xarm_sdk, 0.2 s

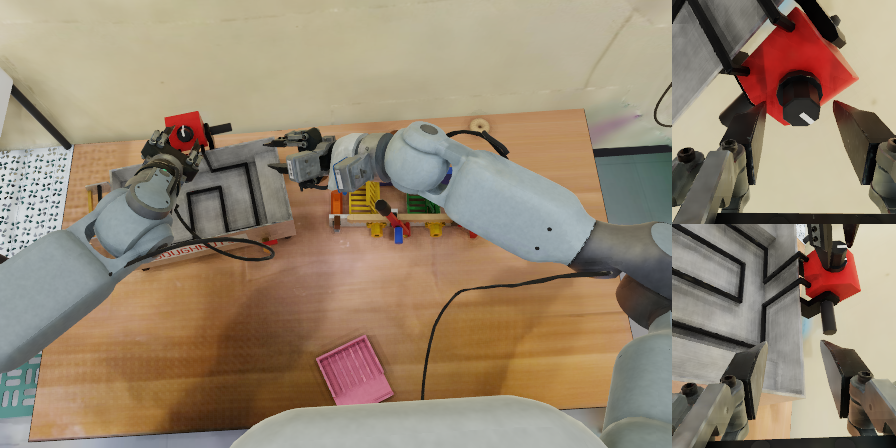R 570 116 166, 37 78 -50, 69 13 71, 37. L 618 272 168, 83 -3 -56, 36 79 49, 43. Camera 101 26 965, 38 -2 -92, -6 -100 0
right.set_servo_cartesian([570.1, 116.4, 165.8, 125.3, -29.8, 135.7])
right.set_gripper_position(311)
left.set_servo_cartesian([618.0, 272.0, 168.1, 138.8, 41.9, 125.4])
left.set_gripper_position(362)

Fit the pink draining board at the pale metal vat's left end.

right.set_servo_cartesian([570.1, 116.2, 165.6, 125.3, -29.8, 135.6])
right.set_gripper_position(320)
left.set_servo_cartesian([616.7, 272.7, 167.8, 138.8, 41.8, 125.4])
left.set_gripper_position(372)
